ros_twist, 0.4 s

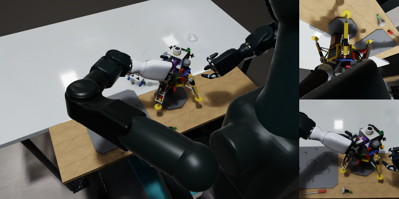R 366 -105 237, 48 45 -75, -64 77 4, 32, tips -29 55 215, -22 102 208, -28 67 143, -46 80 131, -69 89 130. L 446 -2 232, 29 -81 -52, -92 -38 7, 12, tips 9 78 217, 2 111 213, 16 73 153, 34 84 140, 58 94 142. Camera -140 383 901, 56 -28 -78, -45 -89 0

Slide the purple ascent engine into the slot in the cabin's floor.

right_twist: {linear: {x: 0.000, y: 0.000, z: 0.000}, angular: {x: 0.00, y: 0.00, z: 0.00}}
right_gripper: {position: 0.036}
right_thumb: {thumb_x: 0.000, thumb_y: 0.000, thumb_z: 0.000}
right_index: {index_x: 0.000, index_y: 0.000, index_z: 0.000}
right_middle: {middle_x: 0.000, middle_y: 0.000, middle_z: 0.000}
right_ring: {ring_x: 0.000, ring_y: 0.000, ring_z: 0.000}
right_little: {little_x: 0.000, little_y: 0.000, little_z: 0.000}
left_twist: {linear: {x: 0.006, y: -0.009, z: 0.000}, angular: {x: 0.00, y: 0.01, z: 0.00}}
left_gripper: {position: 0.000}
left_thumb: {thumb_x: 0.000, thumb_y: 0.000, thumb_z: 0.000}
left_index: {index_x: 0.000, index_y: 0.000, index_z: 0.000}
left_middle: {middle_x: 0.000, middle_y: 0.000, middle_z: 0.000}
left_ring: {ring_x: 0.000, ring_y: 0.000, ring_z: 0.000}
left_little: {little_x: 0.000, little_y: 0.000, little_z: 0.000}
